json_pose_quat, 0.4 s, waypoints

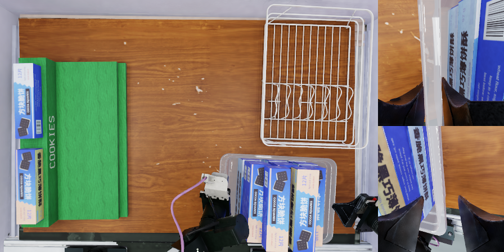R 226 -429 159, 42 27 -87, -8 -94 -33, 50. L 236 -100 97, 53 -29 -80, -6 -95 31, 17. Camera 452 8 971, -2 0 -100, 2 -100 0
{"right": {"position": [0.226, -0.429, 0.159], "rotation": [0.158, -0.963, 0.073, -0.205], "gripper": 0.050}, "left": {"position": [0.236, -0.100, 0.097], "rotation": [0.158, 0.948, 0.014, 0.276], "gripper": 0.017}}

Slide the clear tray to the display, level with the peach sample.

{"right": {"position": [0.224, -0.427, 0.156], "rotation": [0.154, -0.964, 0.062, -0.209]}, "left": {"position": [0.236, -0.094, 0.097], "rotation": [0.144, 0.949, 0.014, 0.281], "gripper": 0.000}}
